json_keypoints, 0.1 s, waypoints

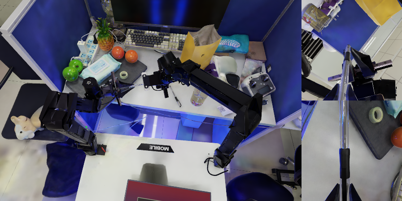R 309 28 185, 32 48 -82, 82 29 49, 10. L 276 138 177, 34 -94 0, 62 22 76, 8. Camera -176 14 894, 47 3 -88, 9 -100 1
{"right": {"points": [270.8, -28.8, 283.3, 296.8, 24.0, 177.7, 321.5, 32.7, 192.4]}, "left": {"points": [235.3, 250.6, 177.5, 284.5, 140.8, 188.1, 267.0, 134.5, 166.6]}}

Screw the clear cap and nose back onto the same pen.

{"right": {"points": [261.5, -15.1, 286.7, 283.8, 50.3, 188.1, 300.0, 56.6, 198.0]}, "left": {"points": [234.0, 248.2, 177.4, 280.5, 137.3, 184.4, 268.0, 132.9, 169.5]}}
